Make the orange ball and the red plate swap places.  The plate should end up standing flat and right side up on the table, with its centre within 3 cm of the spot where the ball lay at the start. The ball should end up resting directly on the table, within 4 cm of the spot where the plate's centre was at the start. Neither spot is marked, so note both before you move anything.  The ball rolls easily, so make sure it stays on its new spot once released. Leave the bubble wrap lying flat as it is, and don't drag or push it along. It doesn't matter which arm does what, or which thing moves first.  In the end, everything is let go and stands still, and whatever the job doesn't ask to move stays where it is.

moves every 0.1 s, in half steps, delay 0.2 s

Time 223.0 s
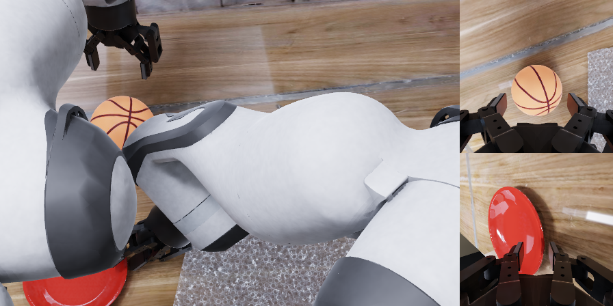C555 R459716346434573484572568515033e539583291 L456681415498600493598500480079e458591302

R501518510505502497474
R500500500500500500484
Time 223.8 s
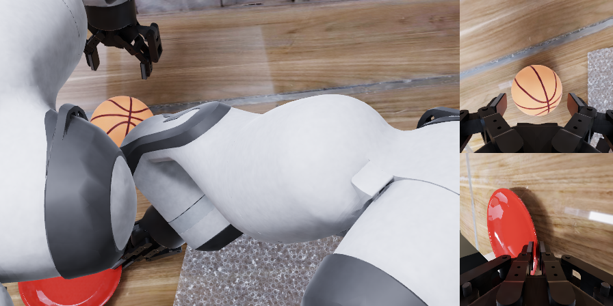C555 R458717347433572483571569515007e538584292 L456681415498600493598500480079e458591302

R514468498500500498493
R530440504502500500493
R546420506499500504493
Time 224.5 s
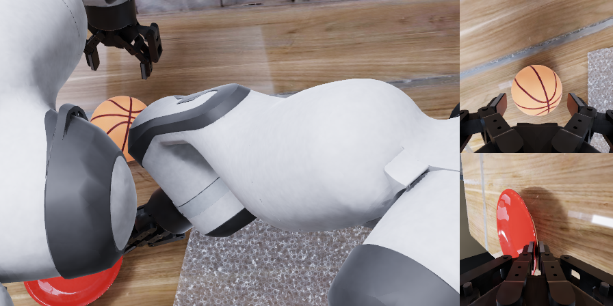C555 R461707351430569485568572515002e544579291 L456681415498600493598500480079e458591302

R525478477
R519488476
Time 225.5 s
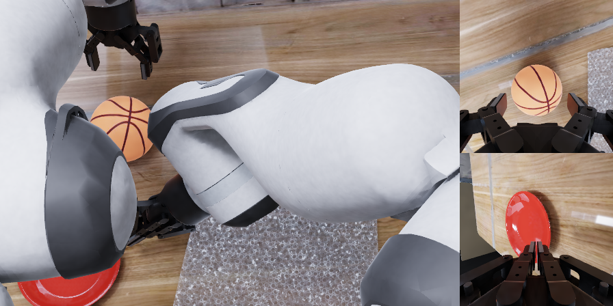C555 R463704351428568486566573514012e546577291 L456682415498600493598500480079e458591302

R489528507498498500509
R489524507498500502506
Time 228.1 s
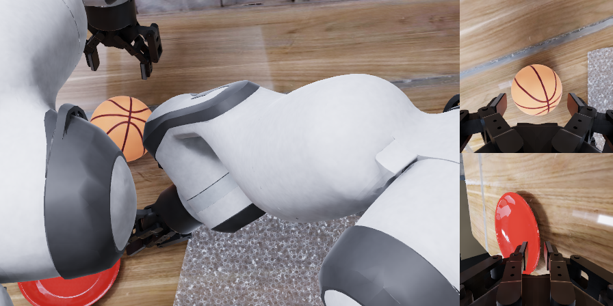C555 R459714352427567483565575514022e541584296 L456681415498600493598500480079e458591302

R482522499
R486518502502500498494
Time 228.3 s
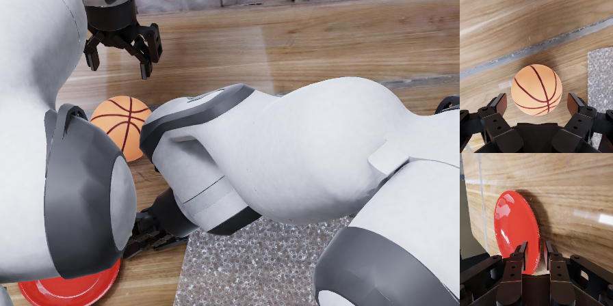C555 R458716351427566483565575514022e540585296 L456681415498600493598500480079e458591302

R490516503502500498494
R492514503505500497493
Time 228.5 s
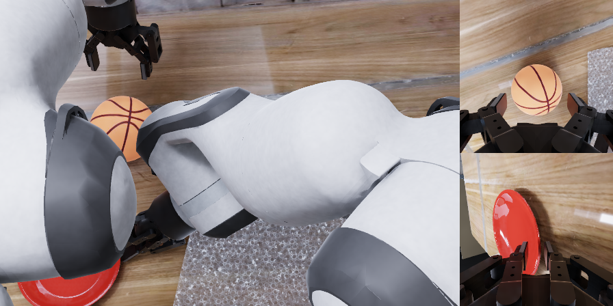C555 R457717351427566483564575514020e540586297 L456681415498600493598500480079e458591302

R493512503
R494510501
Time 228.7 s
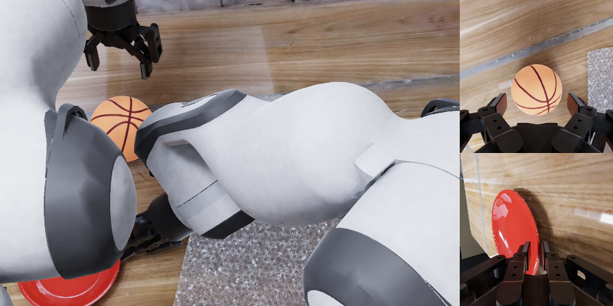C555 R456718351427566482564575514016e539587297 L456681415498600493598500480079e458591302

R496510501
R496508501
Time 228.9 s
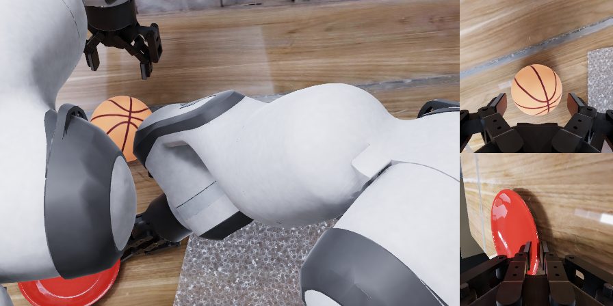C555 R456718351427566482564575514014e539588297 L456681415498600493598500480079e458591302

R497508504
R499508504503502496487
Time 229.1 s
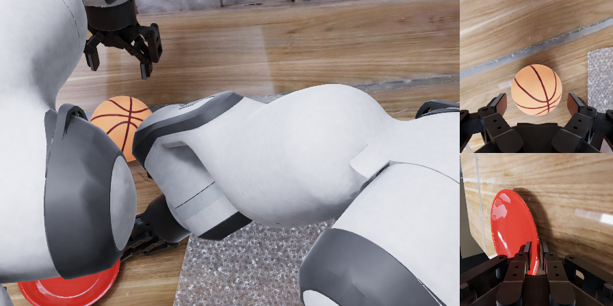C555 R455718351427566482564576514014e539588298 L456681415498600493598500480079e458591302

R499506504503502496487
R500506502503502496490
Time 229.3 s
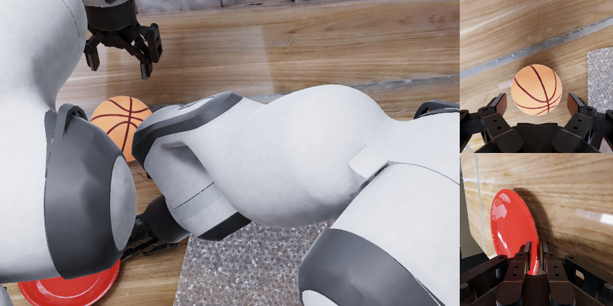C555 R455719351427566482564576514010e539588298 L457681415498600493598500480079e458591302

R502508500503502494494
R506512499503502494494
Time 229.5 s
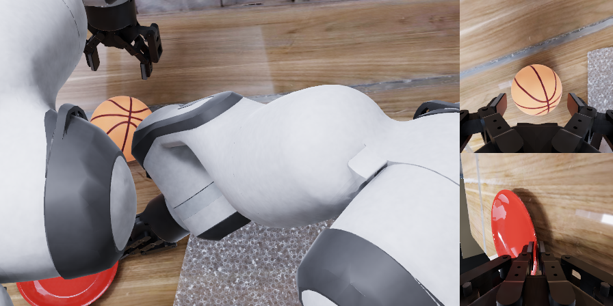C555 R454718351426565482563576514006e538588298 L457681415498600493598500480079e458591302

R508514497503502494494
R510514497503500494494
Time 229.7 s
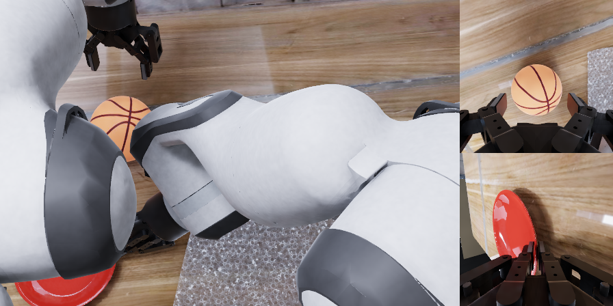C555 R454718351426565483563576514006e538588298 L456681415498600493598500480079e458591302

R510514497503500492494
R510514497503500492494
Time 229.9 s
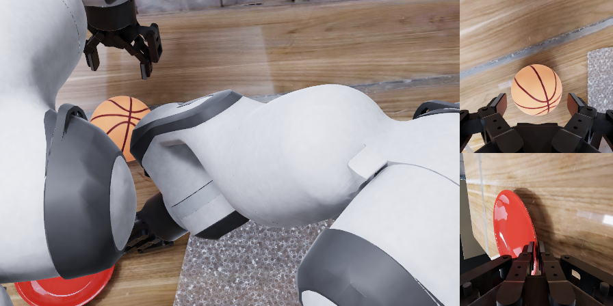C555 R454718351426565483563576514006e538588298 L456681415498600493598500480079e458591302

R510514497503500492494
R512512498503500492494
R514510498503500492494
R514510498503500492494
R514510498503500492494
R514510498503500492494
R514510498503500492494
R514510498503500492494
R514510498503500492494
R514510498503500494494
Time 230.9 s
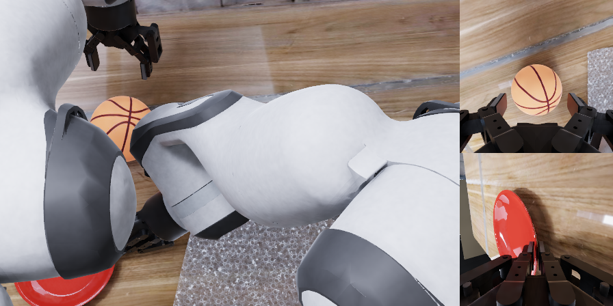C555 R454718352426565483563576514006e538588298 L456681415498600493598500480079e458591302

R513508496
R513508496
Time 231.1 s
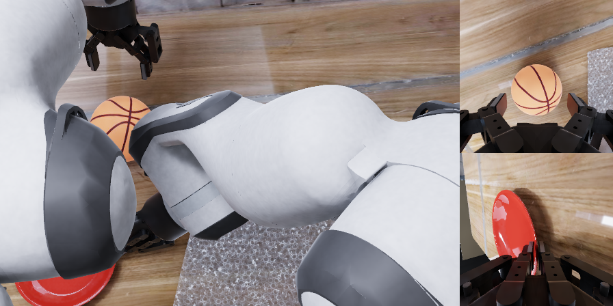C555 R454718352426566484564576514006e538588297 L456681415498600493598500480079e458591302

R513508496
R513508496
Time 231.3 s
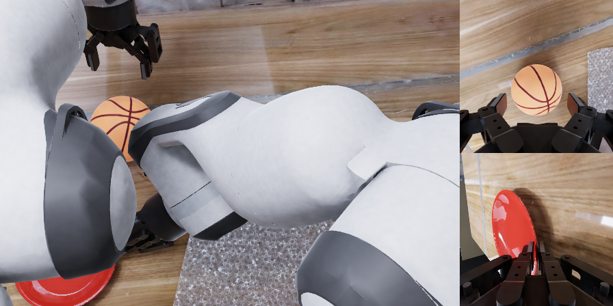C555 R454718352426566484564575514006e538588297 L456681415498600493598500480079e458591302

R513508496
R513506496
R509506495
R509504495
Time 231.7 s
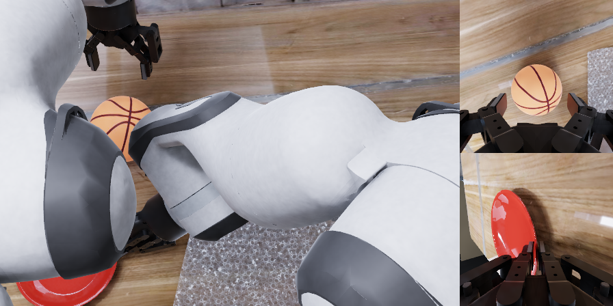C555 R454718352427566484565575514006e538588297 L456681415498600493598500480079e458591302

R507504495
R507504495
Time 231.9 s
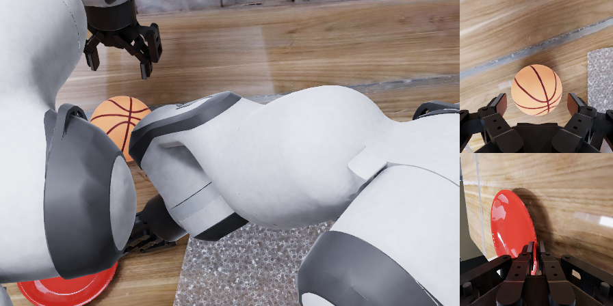C555 R455718352427567484565575514007e538588297 L456681415498600493598500480079e458591302

R507504495
R507504495
R507504495
R505504495
R505504497
R505504497
R503504496
R503504496
R503504496
R503504496
R503502496
R503502496
R503502496
R503502496
R503502496
R503502496
R505488497
R507474497
R510456499
R514442502
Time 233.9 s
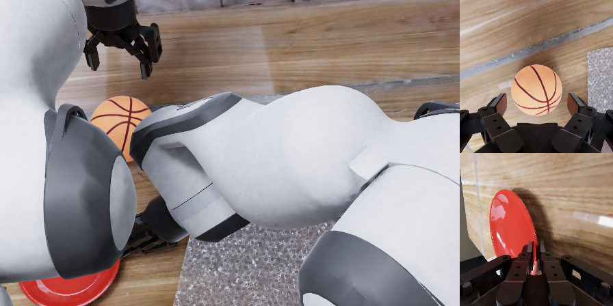C555 R456718352428567484565574515007e539587297 L456681415498600493598500480079e458591302

R522428505
R529418508
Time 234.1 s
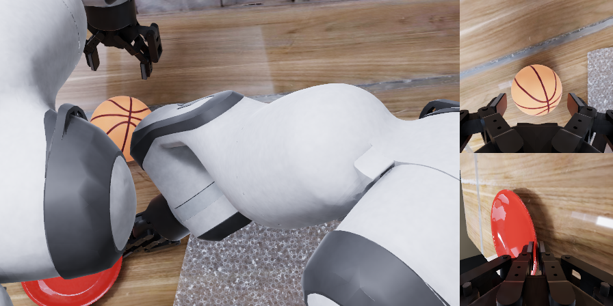C555 R457716352428568484566573517006e540586296 L456681415498600493598500480079e458591302

R525418508493504505495
R517416508493504507495
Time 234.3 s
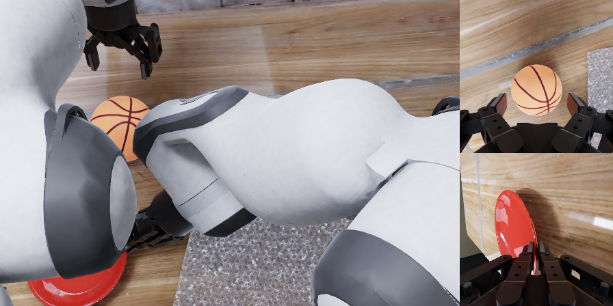C555 R461714352430570485567572518005e541583295 L456681415498600493598500480079e458591302

R502428502493504509495
R492440499490502511495
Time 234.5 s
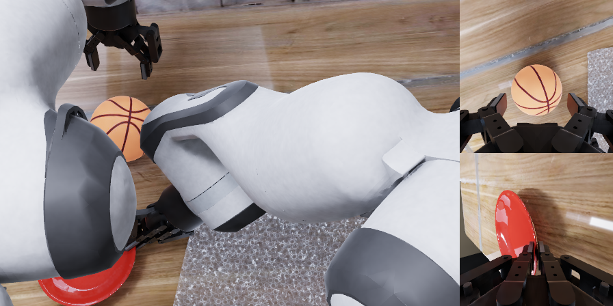C555 R464711354431571486568571518005e543581294 L456681415498600493598500480079e458591302

R484450496490502511495
R482456497490502511495
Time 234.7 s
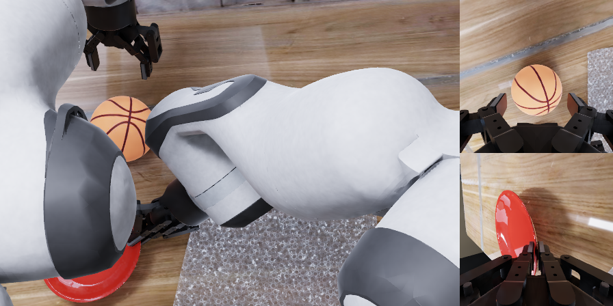C555 R465709354431571486569570518005e544580293 L456681415498600493598500480079e458591302

R480458499490502511495
R480456501490502511495
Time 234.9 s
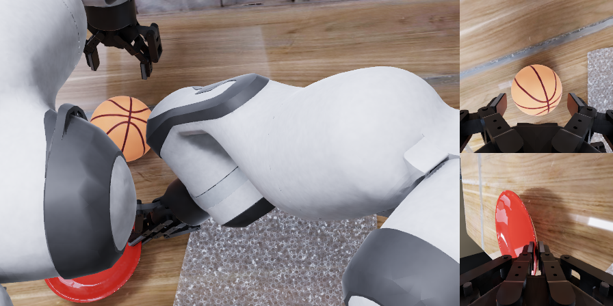C555 R465709353431571486569570518005e545579293 L456681415498600493598500480079e458591302

R480456501490502511495
R480456501490502511495
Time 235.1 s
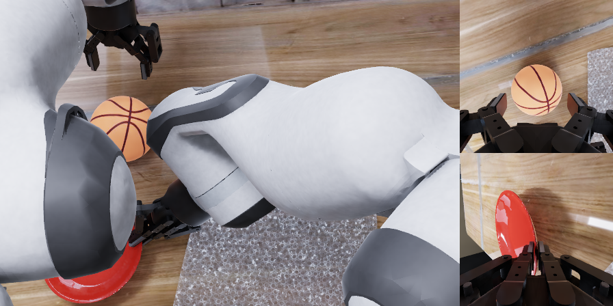C555 R465709353431571486569570518005e545579293 L456681415498600493598500480079e458591302

R478454501492502513495
R478454501492502513495
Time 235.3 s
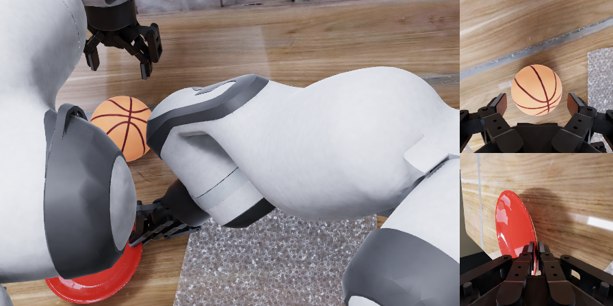C555 R465709353431571485569570518005e545579293 L456681415498600493598500480079e458591302

R477454503492502513495
R477454503492502513495
R478454501492502513495
R500500500500500500495
hold
R496496499
